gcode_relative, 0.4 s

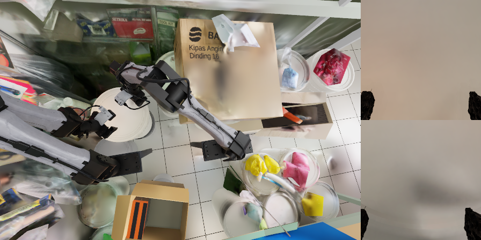R 323 166 -180, -18 19 -96, 78 62 -2, 89. L 205 308 -179, 19 -32 -93, -79 -61 6, 88. Camera 57 1 564, 15 -10 -98, -15 -99 7

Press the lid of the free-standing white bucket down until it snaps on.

T1 G91 G1 X-1.7 Y-18.3 Z56.6 A-2.1 B1.5 C0.5 S94.0
T2 G91 G1 X-24.1 Y-5.0 Z53.2 A-3.1 B3.1 C-3.6 S94.0
